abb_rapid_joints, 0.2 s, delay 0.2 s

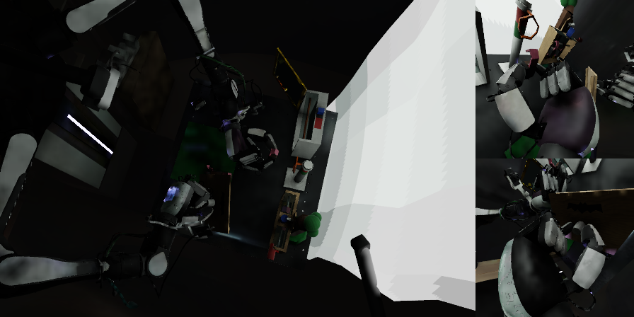R joints -38 -46 65 -69 66 -66, 409 -145 133, 51 28 -81, 22 -96 -19, 17, tips 20 93 72, 20 50 76, 16 74 8, 35 72 0, 52 73 -14. L joints 38 -76 76 33 -38 140, 545 37 117, 91 -5 -42, -3 -100 5, 22, tips 33 -93 68, 30 -43 69, 21 -72 11, 36 -69 -3, 50 -67 -14. Camera 531 -268 1162, -7 25 -97, 97 26 0
T_ROB_R: MoveAbsJ [-38.1,-46.0,64.7,-69.2,66.1,-66.3], vmax, fine, tool0;
T_ROB_R: g_MoveTo 17.4;
T_ROB_R: Set_thumb [19.6,93.4,71.8];
T_ROB_R: Set_index [20.1,50.3,75.8];
T_ROB_R: Set_middle [15.9,74.3,8.5];
T_ROB_R: Set_ring [35.2,72.4,-0.4];
T_ROB_R: Set_little [51.5,73.1,-14.1];
T_ROB_L: MoveAbsJ [38.0,-75.7,75.8,33.0,-38.0,140.2], vmax, fine, tool0;
T_ROB_L: g_MoveTo 22.3;
T_ROB_L: Set_thumb [32.6,-92.8,67.8];
T_ROB_L: Set_index [30.3,-42.7,69.0];
T_ROB_L: Set_middle [20.5,-71.8,11.5];
T_ROB_L: Set_ring [35.6,-69.5,-3.0];
T_ROB_L: Set_little [50.1,-67.5,-14.4];

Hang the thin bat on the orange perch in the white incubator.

T_ROB_R: MoveAbsJ [-45.3,-48.6,72.0,-56.8,72.8,-89.1], vmax, fine, tool0;
T_ROB_R: g_MoveTo 0.0;
T_ROB_R: Set_index [20.1,49.7,76.1];
T_ROB_L: MoveAbsJ [37.4,-66.8,82.0,55.3,-47.7,111.7], vmax, fine, tool0;
T_ROB_L: g_MoveTo 0.0;
T_ROB_L: Set_little [50.0,-67.5,-14.5];
